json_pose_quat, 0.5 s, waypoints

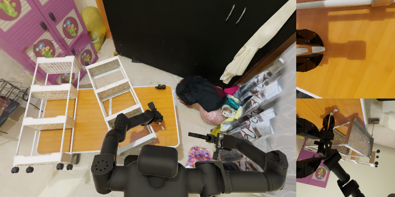R 270 -255 291, 24 94 -26, -16 30 94, 46. L 426 -57 27, 5 -17 -98, 45 -88 17, 19. Camera 46 45 1427, 39 0 -92, 3 -100 1
{"right": {"position": [0.270, -0.255, 0.291], "rotation": [0.142, 0.008, 0.795, 0.590], "gripper": 0.046}, "left": {"position": [0.426, -0.057, 0.027], "rotation": [0.089, 0.969, 0.231, 0.004], "gripper": 0.019}}

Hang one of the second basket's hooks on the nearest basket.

{"left": {"position": [0.419, -0.041, 0.119], "rotation": [0.088, 0.969, 0.230, 0.003], "gripper": 0.020}}
